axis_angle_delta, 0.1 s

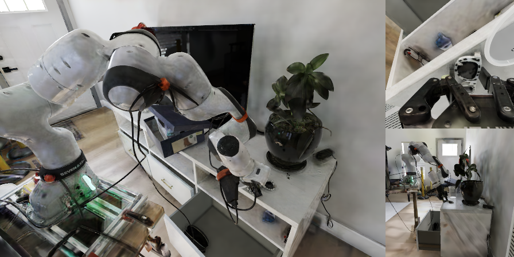R 377 -557 519, 41 -21 -89, 77 61 21, 46. Camera -203 -629 1168, 73 45 -52, 48 -88 -9

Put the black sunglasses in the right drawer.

position: 0.0 0.1 0.2; rotation: 1.00 -0.04 -0.07 0.1; gripper: 0.5
